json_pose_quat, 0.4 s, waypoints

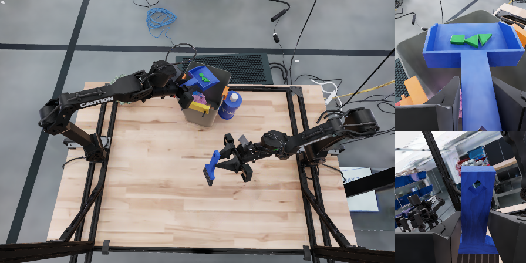R -91 -41 268, -30 95 10, 87 31 -37, 24. L 207 62 273, 50 -66 -56, -80 -60 0, 24. Camera -312 22 1031, 40 0 -92, 2 -100 0
{"right": {"position": [-0.091, -0.041, 0.268], "rotation": [0.671, -0.491, -0.455, -0.319], "gripper": 0.024}, "left": {"position": [0.207, 0.062, 0.273], "rotation": [0.211, 0.791, -0.392, 0.420], "gripper": 0.024}}

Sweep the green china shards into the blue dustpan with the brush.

{"right": {"position": [-0.090, -0.041, 0.268], "gripper": 0.000}, "left": {"position": [0.209, 0.061, 0.274], "rotation": [0.156, 0.744, -0.474, 0.444], "gripper": 0.000}}
